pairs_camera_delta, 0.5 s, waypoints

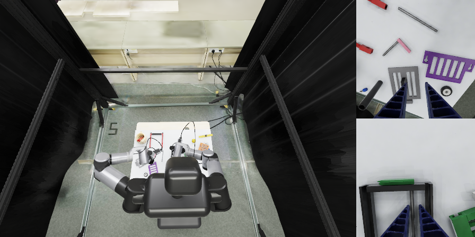R 11 319 1422, 4 17 99, 99 15 -6, 16. L -239 352 1259, 6 33 94, 47 83 -31, 28. Camera 1440, 1 -42 -91

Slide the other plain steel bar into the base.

R: position x=+0 y=+0 z=+0 rotation rx=+0.0 ry=-0.1 rz=+0.0 grip=-1 | L: position x=+55 y=+34 z=+44 rotation rx=+3.8 ry=-9.7 rz=-31.4 grip=+1
